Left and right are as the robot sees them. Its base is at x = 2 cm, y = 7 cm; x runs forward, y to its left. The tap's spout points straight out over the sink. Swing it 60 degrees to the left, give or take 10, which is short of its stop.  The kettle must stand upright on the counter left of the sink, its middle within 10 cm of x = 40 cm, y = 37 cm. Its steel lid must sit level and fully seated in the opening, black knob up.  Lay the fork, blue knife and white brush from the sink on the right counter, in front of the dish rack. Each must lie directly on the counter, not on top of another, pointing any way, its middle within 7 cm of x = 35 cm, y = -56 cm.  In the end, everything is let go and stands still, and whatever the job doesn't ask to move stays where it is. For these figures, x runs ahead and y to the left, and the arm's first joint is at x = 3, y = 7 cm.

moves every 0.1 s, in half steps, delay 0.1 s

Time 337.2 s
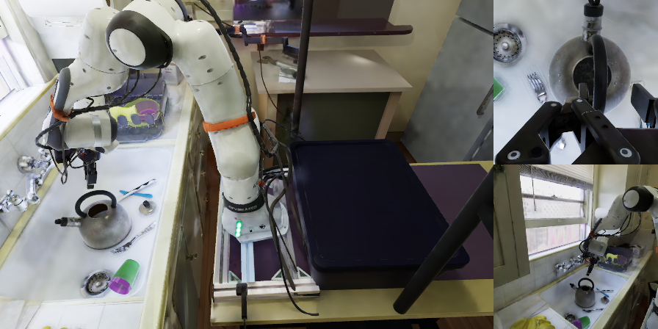C542 R356688437470594486451497587046e449546411

hold
hold
hold
hold
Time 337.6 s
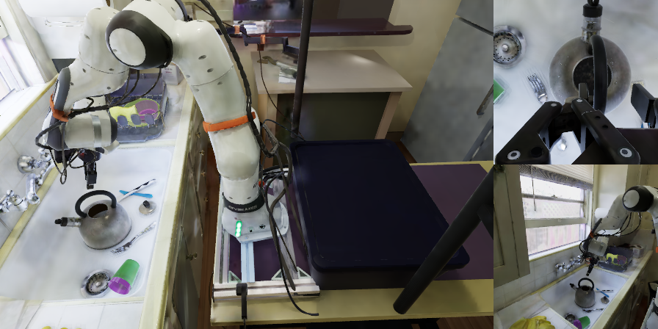C542 R356688437470594486452497588046e449547411

hold
R496520495
R493540495497500500500
R492544496
R488552502
R481550505
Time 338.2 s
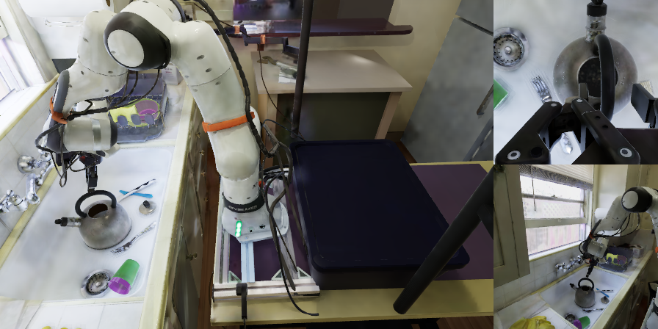C542 R357691435470594485454499589046e447548412

R475548505
R475536505
R475532505
R477528504
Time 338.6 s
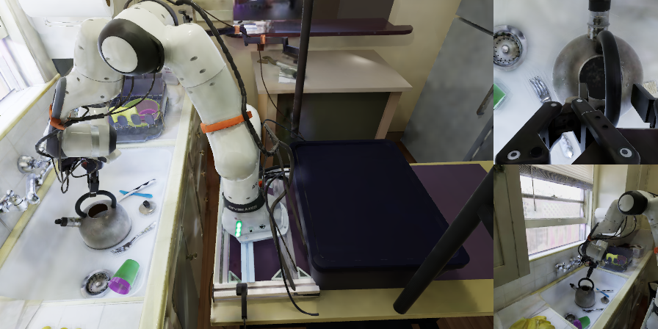C542 R356696435470594485454499589046e443551412

R477526504
R478526505
R481522505
R481522505
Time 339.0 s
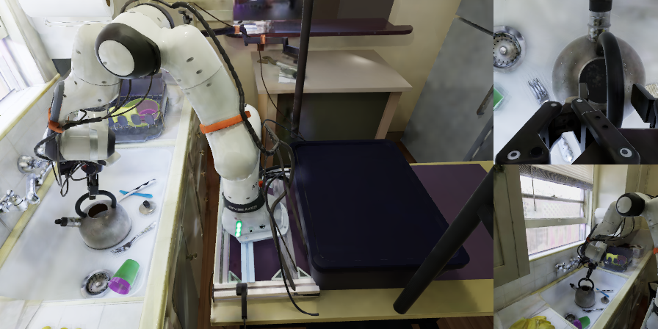C542 R355699434470594485454499589046e441553413

R481522505
R481520505
R481516505
R484512506
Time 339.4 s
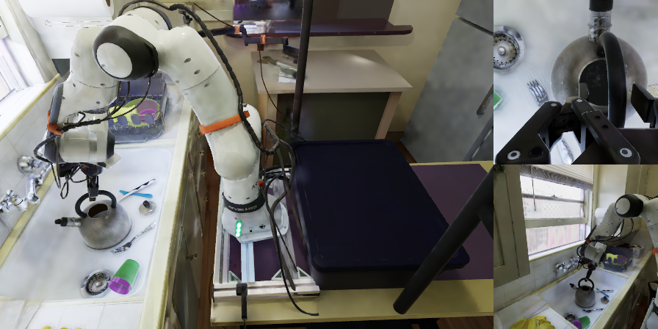C542 R355701434470594485454499589046e440554413

R485510507
R485508507
R485508507501496502460
R488506505501496502460
